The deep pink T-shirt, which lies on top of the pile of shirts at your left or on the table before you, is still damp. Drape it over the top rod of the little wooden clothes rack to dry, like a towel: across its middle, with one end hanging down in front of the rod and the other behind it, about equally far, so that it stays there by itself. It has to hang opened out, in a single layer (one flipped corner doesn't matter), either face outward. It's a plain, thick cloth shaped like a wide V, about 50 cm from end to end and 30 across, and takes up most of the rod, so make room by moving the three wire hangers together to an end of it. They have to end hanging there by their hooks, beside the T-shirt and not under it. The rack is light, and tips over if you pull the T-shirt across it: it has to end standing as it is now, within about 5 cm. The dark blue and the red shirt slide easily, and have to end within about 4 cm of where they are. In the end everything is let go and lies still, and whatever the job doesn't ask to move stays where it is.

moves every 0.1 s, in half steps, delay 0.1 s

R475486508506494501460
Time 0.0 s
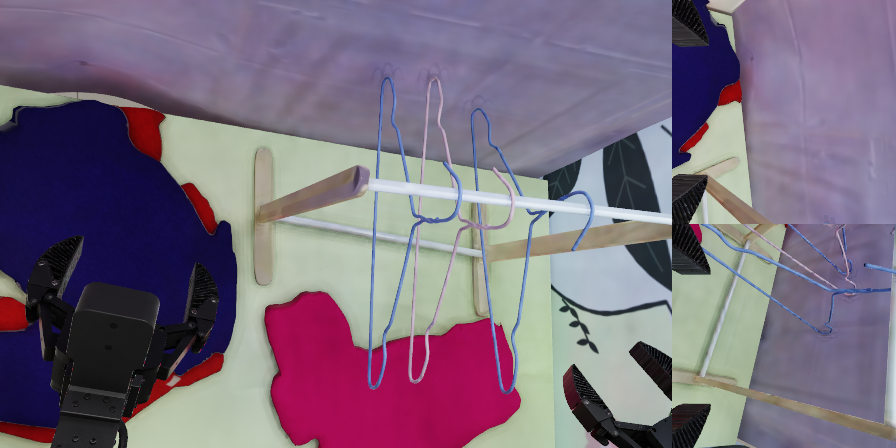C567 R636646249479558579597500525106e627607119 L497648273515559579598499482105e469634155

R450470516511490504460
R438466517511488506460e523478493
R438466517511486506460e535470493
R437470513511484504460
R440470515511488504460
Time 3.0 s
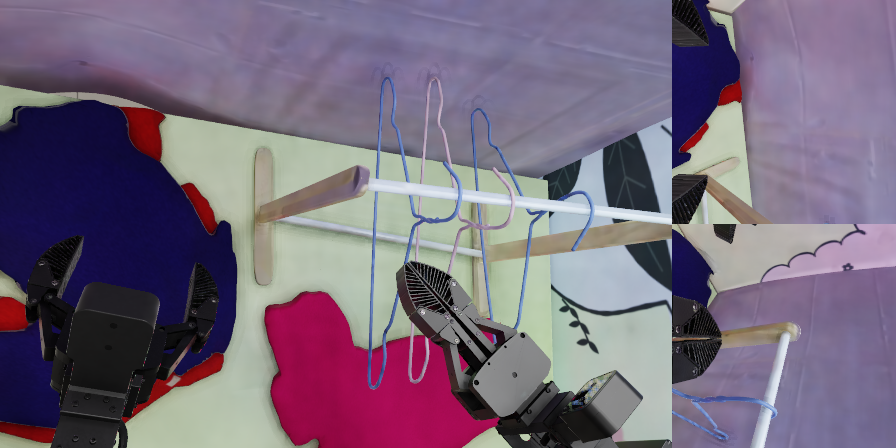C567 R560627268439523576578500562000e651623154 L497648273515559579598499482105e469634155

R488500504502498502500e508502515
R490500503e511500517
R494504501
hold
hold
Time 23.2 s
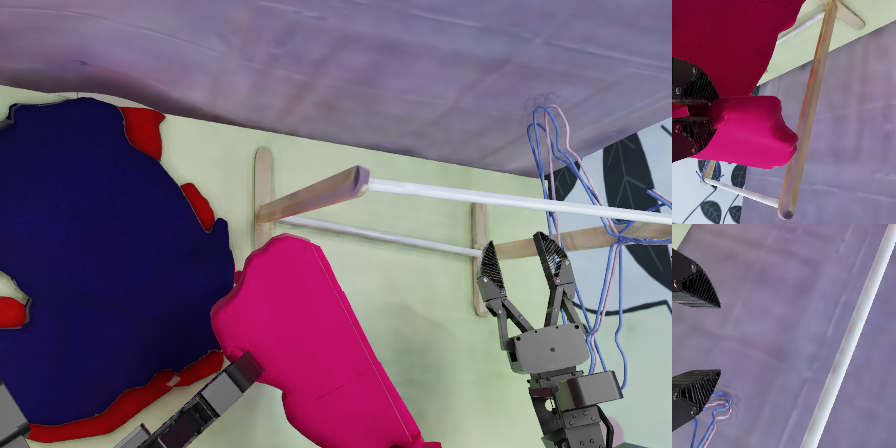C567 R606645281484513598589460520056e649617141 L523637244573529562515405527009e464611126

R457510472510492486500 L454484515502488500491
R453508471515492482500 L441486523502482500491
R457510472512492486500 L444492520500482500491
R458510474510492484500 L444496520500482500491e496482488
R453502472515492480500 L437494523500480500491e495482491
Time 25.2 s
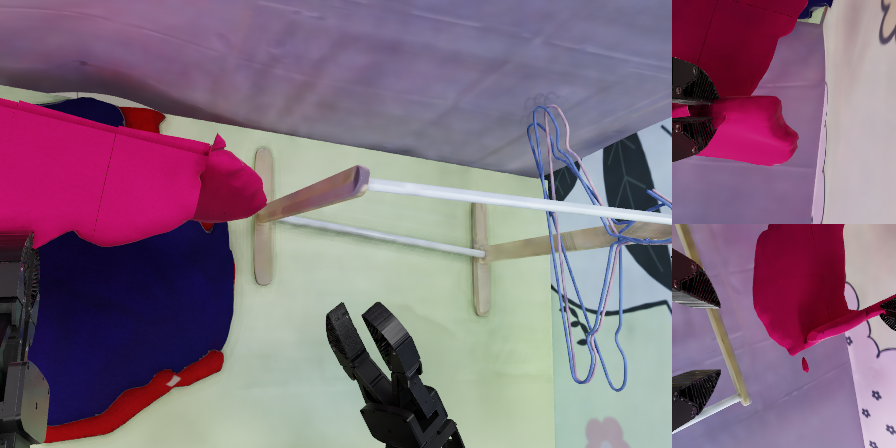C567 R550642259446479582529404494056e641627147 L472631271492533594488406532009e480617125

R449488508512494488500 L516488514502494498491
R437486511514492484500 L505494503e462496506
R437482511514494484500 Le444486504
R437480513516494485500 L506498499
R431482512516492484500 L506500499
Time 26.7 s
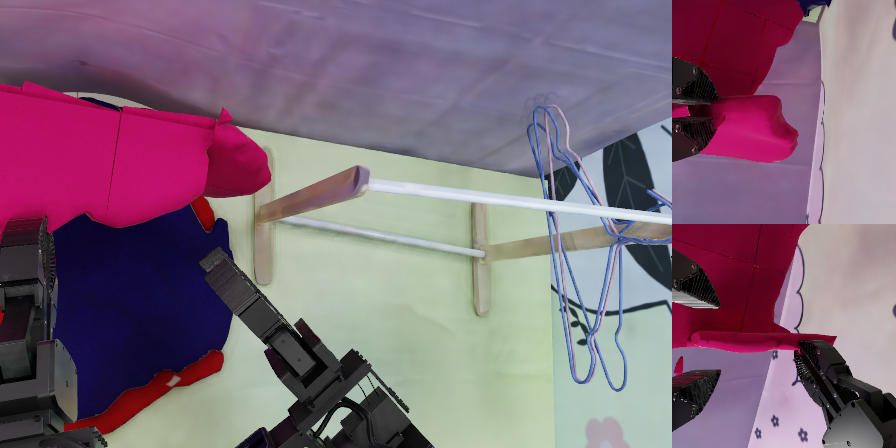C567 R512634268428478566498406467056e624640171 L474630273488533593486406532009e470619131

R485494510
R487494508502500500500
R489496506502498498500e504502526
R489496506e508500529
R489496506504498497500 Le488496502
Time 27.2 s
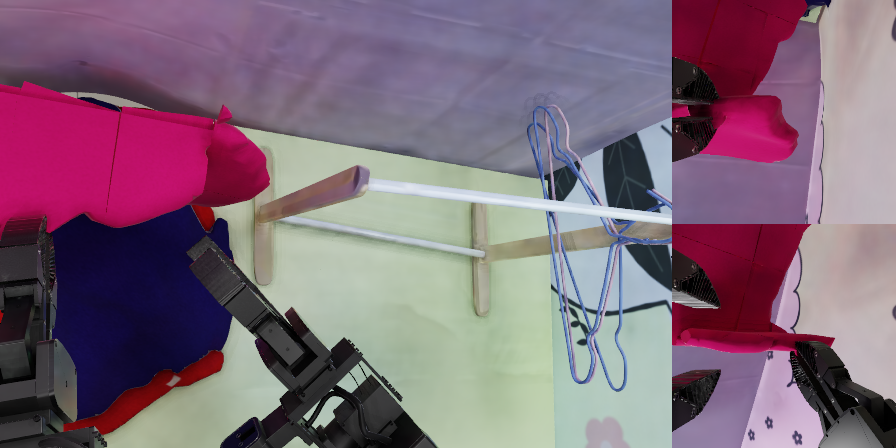C567 R509633271427479565497406466056e623641175 L474630273488533593485406532009e469619131

R489498506 Le488496502
R493498505
R496496501
hold
hold
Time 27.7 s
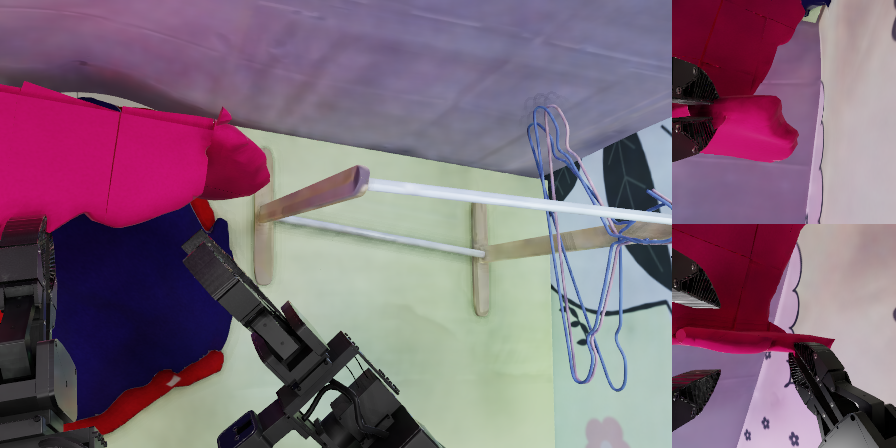C567 R508633272426479564496407464056e623641178 L474630273488533593485406532009e468619131

hold
hold
hold
hold
hold
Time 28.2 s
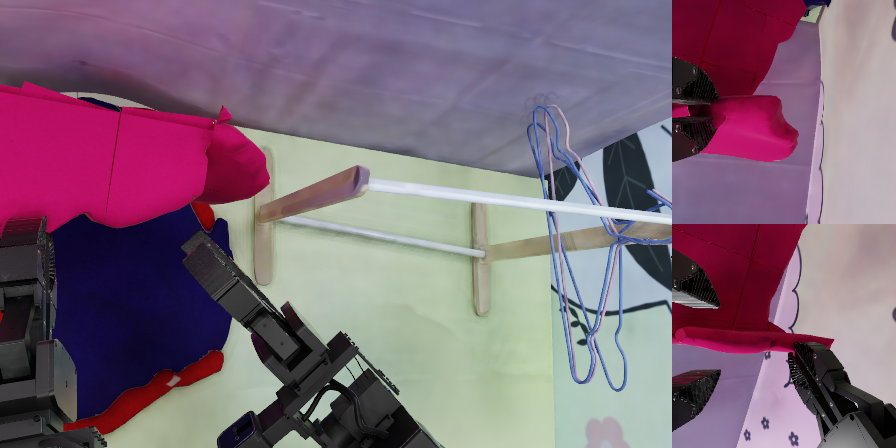C567 R507633272426479564496407465056e623641178 L474630273488533593486406532009e467619132

hold
hold
hold
hold
hold
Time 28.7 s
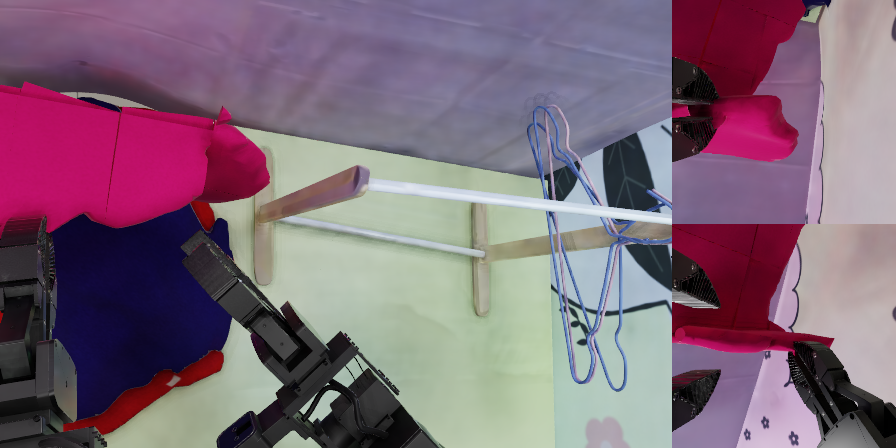C567 R507632272426479564496407464056e622641178 L474630273488533593485406532009e467619132

hold
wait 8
R480490513
R463480526
R471482521
R477490522e487500536
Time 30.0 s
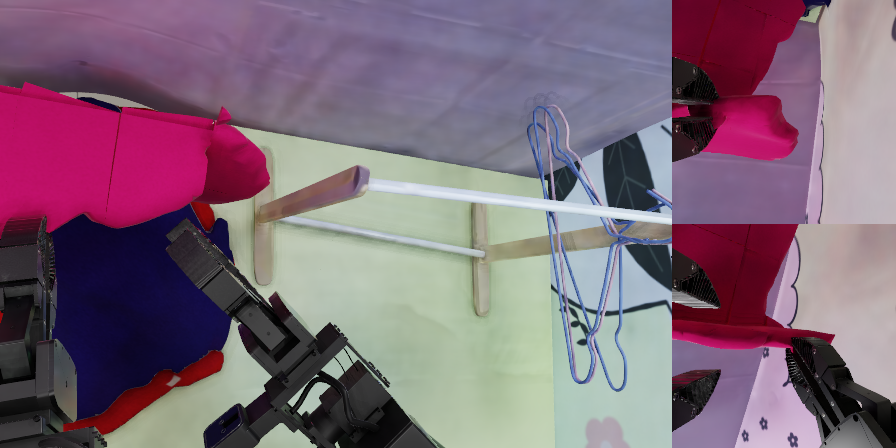C567 R503630274426478564497407464056e619642181 L474630273488533593485406532009e467619132

R475498522e488498542
R475492522
R484498513
R488498512
R488500514e498496531
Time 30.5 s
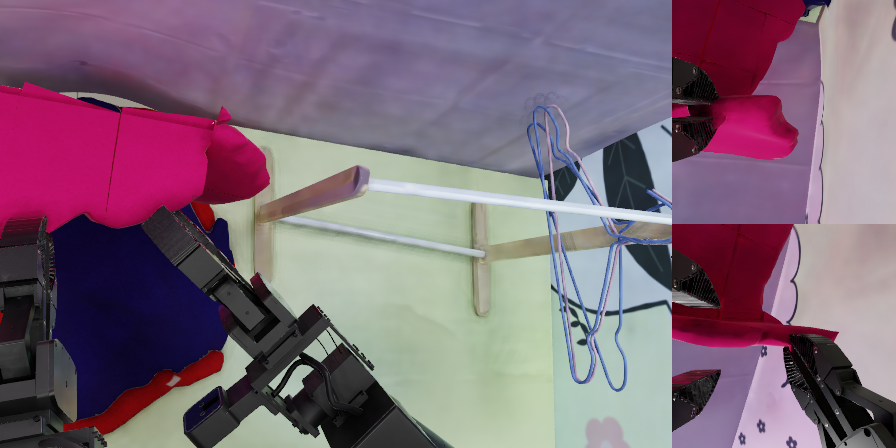C567 R498628278426478564497407464056e616642188 L474630273488533593485406532009e467619132

R488498514e501496536
R491500509
R493502507
R493502509
R493500509e502496524
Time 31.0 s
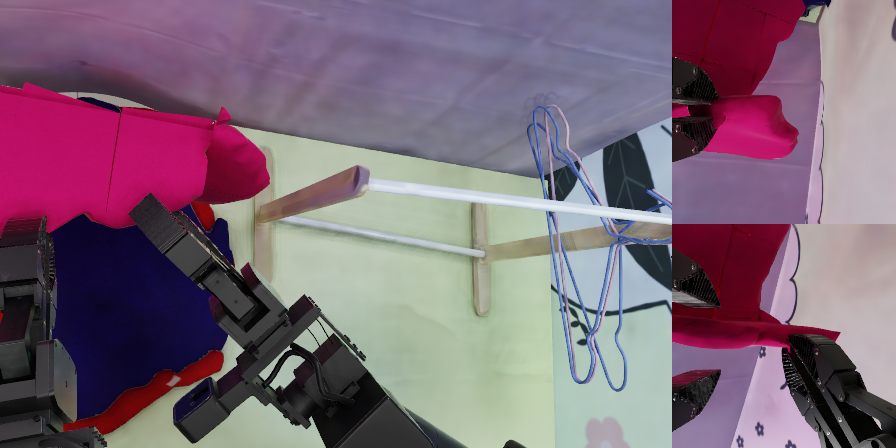C567 R495627281426478564497407464056e615641193 L474630273488533593485406532009e467619132

R493502509e504494528
R495502505
R498504502
R501504504
R503504504
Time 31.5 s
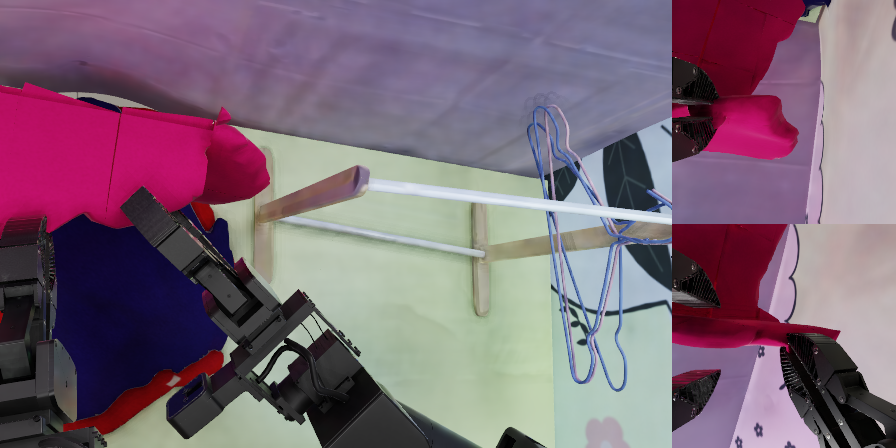C567 R494627282426478563497407464056e614640196 L474630273488533593485406532009e467619132

R503504504
hold
R503504504500500500460
R505504503502500502460
R503504504502500500460
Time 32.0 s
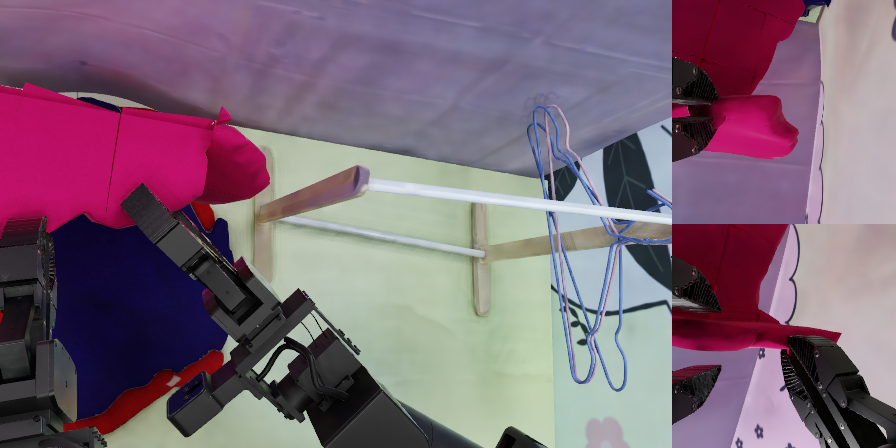C567 R494627282426478563497407464038e614640197 L474630273488533593485406531009e467619132

R502502502500500500472
R502500502500500500483
R502502502500500500486
R502502502500500500486
R502502502500500498486
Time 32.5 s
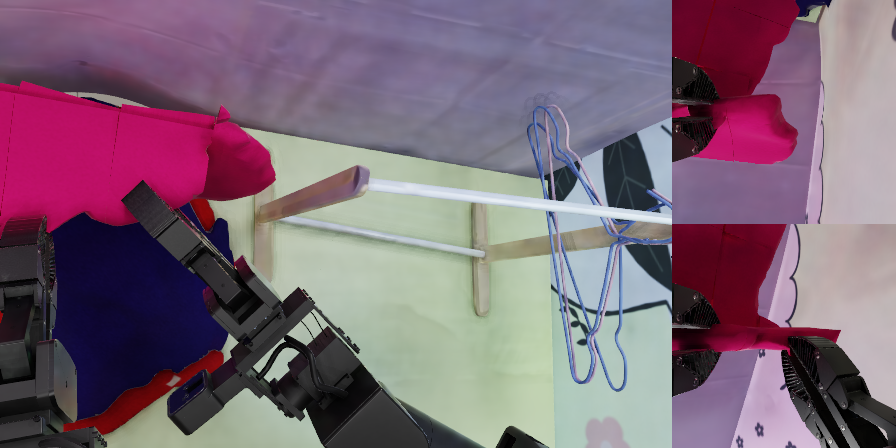C567 R494627282426477563497407464015e615640197 L474630273488533593485406532009e467619132

hold
hold
hold
hold
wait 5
L498498500502500500538
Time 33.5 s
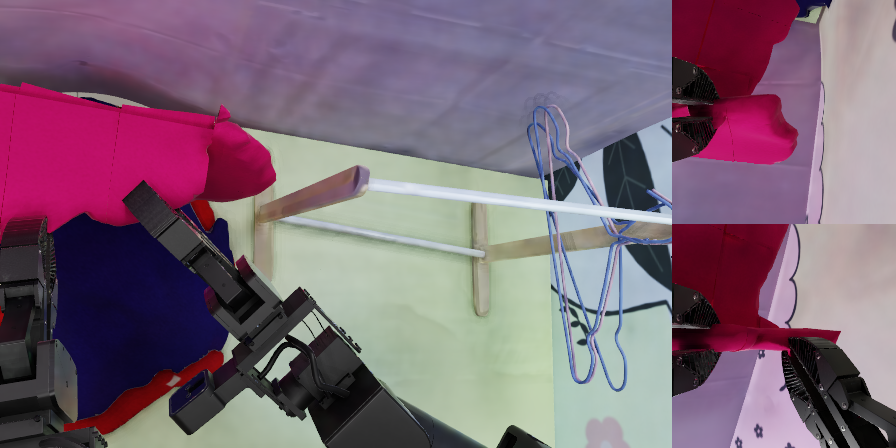C567 R494628282426478563497407464015e615640197 L474630273488534593485406532009e467619132

L498498500502500500538
L500502500500500500532
R497496496 L502504500498500500514
R497496496
R497496496
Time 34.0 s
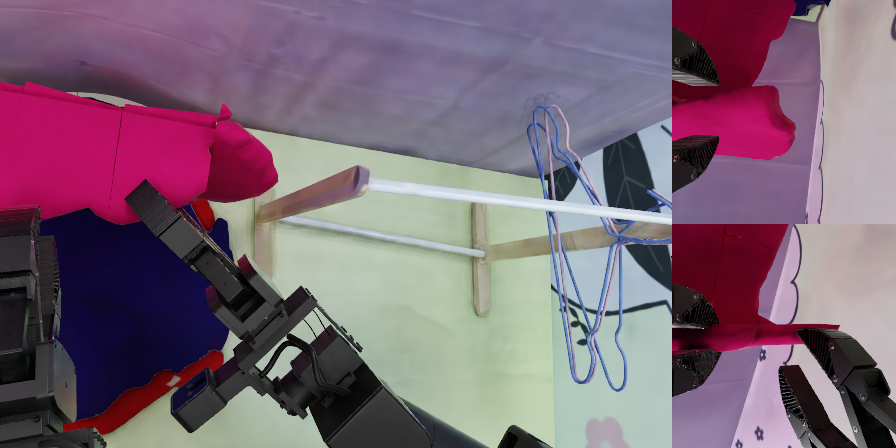C567 R495628283426479563496407464016e615640197 L474629273488533594486406531045e467619131

R497498496
R498498498
L503496481
L505492465
R505472505490498501490 L503506465
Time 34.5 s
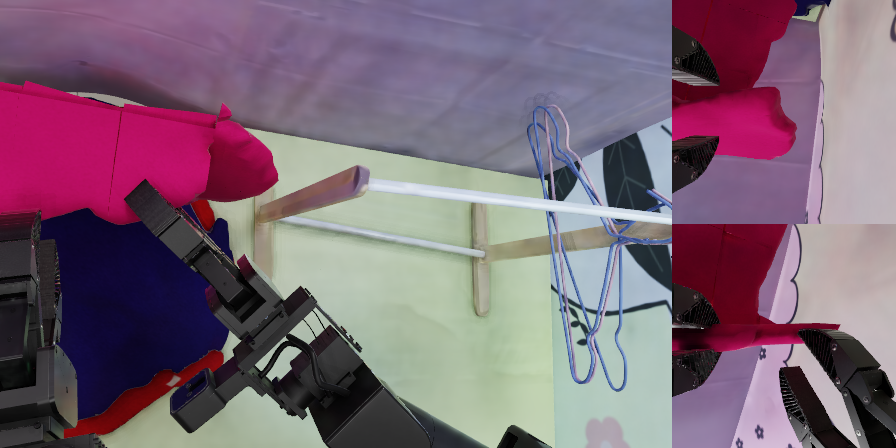C567 R495628283426478563496407464016e615640197 L475629271488533594485406531046e468617130

R510444515482498503490 L502522473
R517420522484498502490e524486539 L502530475
R513448516492498501490e522488537 L502522484
R512448512492498501490 L502532488
R512444514484496500490 L502542488
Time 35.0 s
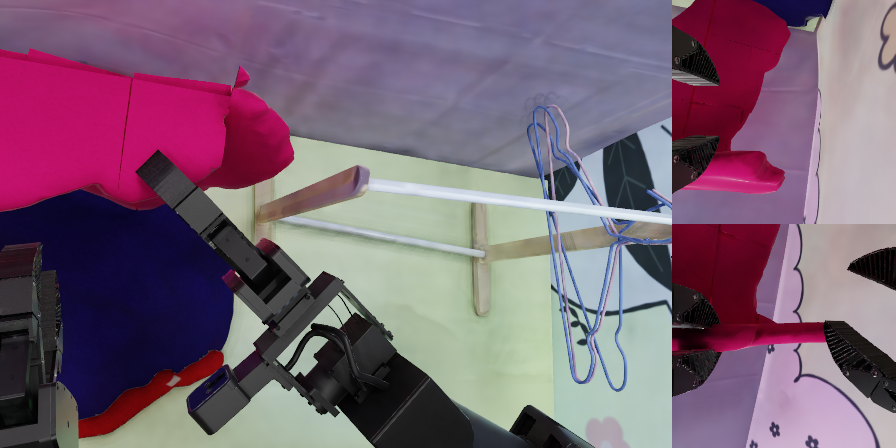C567 R496617286424488564498402478016e619638203 L475633265487532594486406530046e469610123

R517418522482498503490 L501556482
R515446516492500501490 L500534486
R512446512492498503490e510484537 L502534488
R513442516484496500490e509478547 L502540486
R517418522484498502490 L501554482e493488495
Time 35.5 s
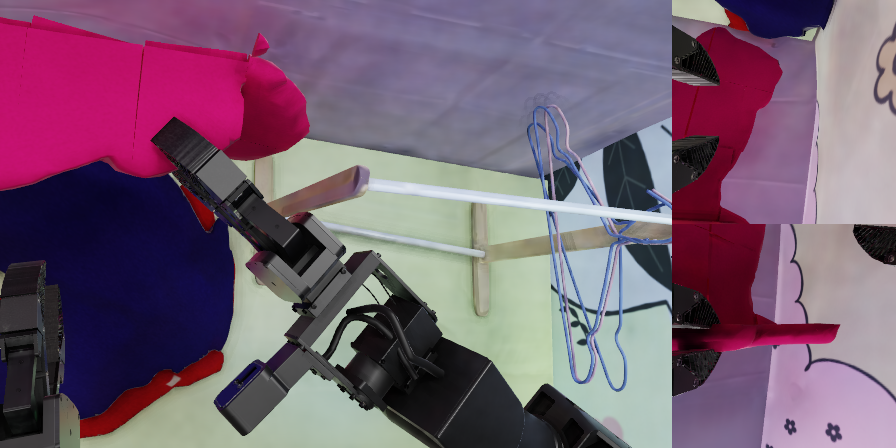C567 R499605289423495564499400491015e620636209 L475641263487532594486406530046e469608121

R512444514492500503490 L502534488e488492500
R524450515492500503490 L501516494
R537452519486498500490e524474539
R546436526490500501490e529468546
R552444525492500499490
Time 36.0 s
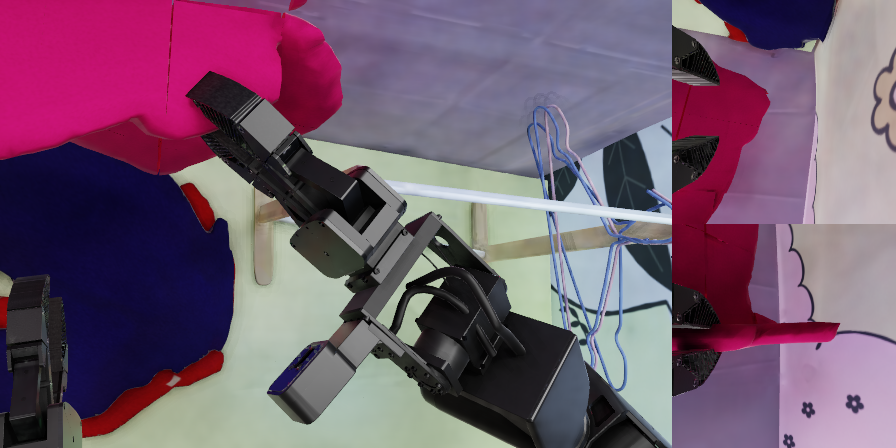C567 R505592293422503562500400505015e621631217 L475647261488533594485406531046e468606121

R560452521490498499490
R566450525492500501490
R543466518
R542470514496502501490
R555472514492500499490
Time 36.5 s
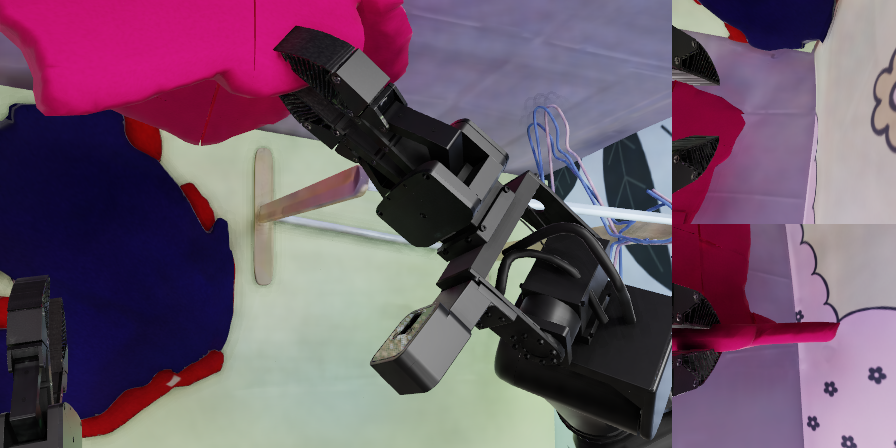C567 R516583297421508561500401513015e628626222 L475647261488533594486406531046e468606120

R570458522494502501490e542476512
R575470515e552480498
R578480509
R578490507500502498490
R580494506
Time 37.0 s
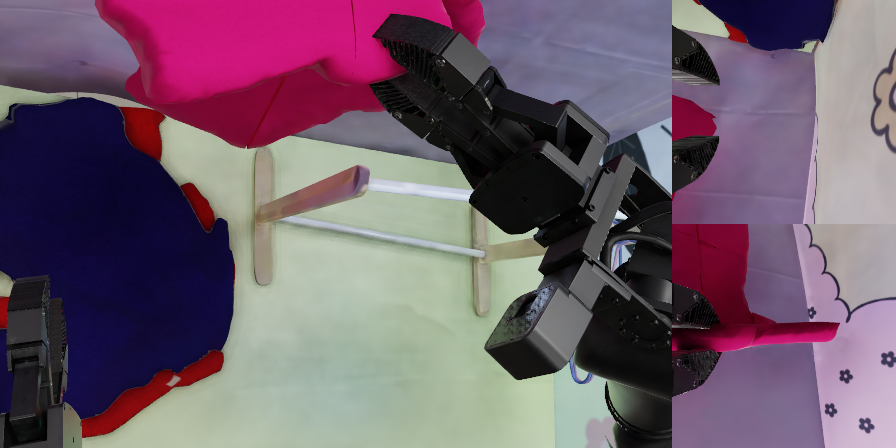C567 R534577299421510560501402518016e640622220 L475647261488533594486406531046e468606121

R581496504
R581498504
R551498505 Le490498503
R551498505 Le490498503
R563498499 L504498501
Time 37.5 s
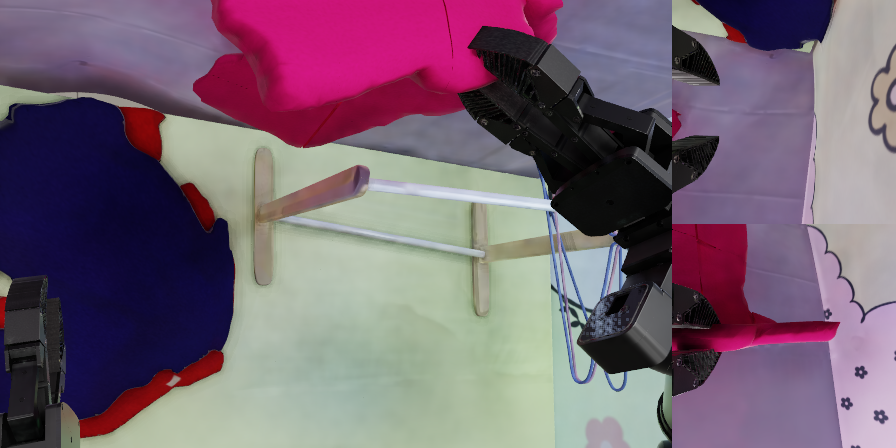C567 R549576299421511560500402518015e651620212 L475647261487533593486406531046e467606121

R581498504
R553500506
R553500502
R564500493
R580502494
